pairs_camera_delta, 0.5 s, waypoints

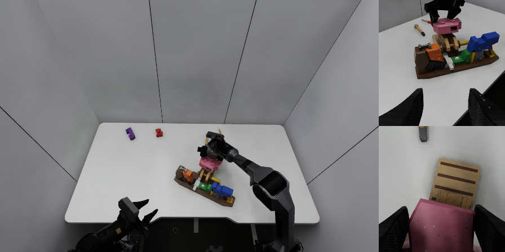R 111 149 990, 0 34 94, 97 21 -8, 61. L -144 300 720, 61 -22 76, 73 54 -42, 42. Camera 970, 2 -63 -77

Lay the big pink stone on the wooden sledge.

R: position x=-2 y=+11 z=+9 rotation rx=-0.3 ry=-0.6 rz=+0.2 grip=-41 | L: position x=+0 y=+0 z=+0 rotation rx=+0.0 ry=+0.0 rz=-0.2 grip=+1
